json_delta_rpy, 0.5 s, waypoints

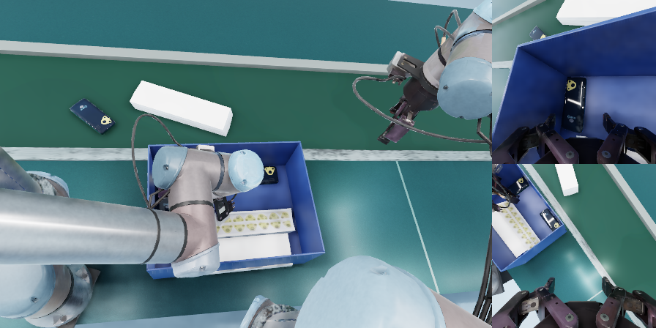R 519 -304 308, 1 0 -100, 97 -26 1, 87. L 296 118 60, 2 45 -89, 45 -80 -40, 87. Camera 22 -3 862, 47 -2 -88, 26 -95 16

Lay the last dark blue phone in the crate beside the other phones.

{"right": {"position": {"x": 0.1, "y": 0.0, "z": -0.1}}, "left": {"position": {"x": 62.5, "y": 40.5, "z": 140.1}, "rotation": {"roll": -27.4, "pitch": 1.1, "yaw": 25.1}}}
